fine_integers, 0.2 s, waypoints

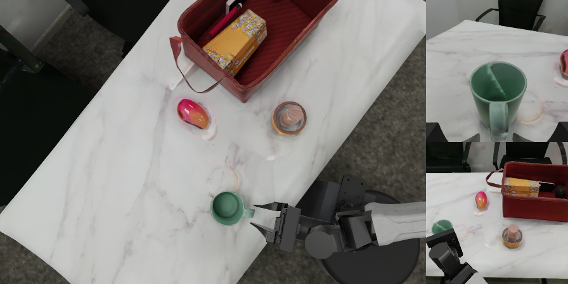R 253 80 77, 92 9 -38, 10 -100 -1, 43. Camera 391 17 944, 3 -10 -99, -95 -31 0
25300,7954,7737,-25554,-1149,-17170,4323

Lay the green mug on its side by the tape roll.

25990,7723,7345,-25587,-1294,-17266,4436
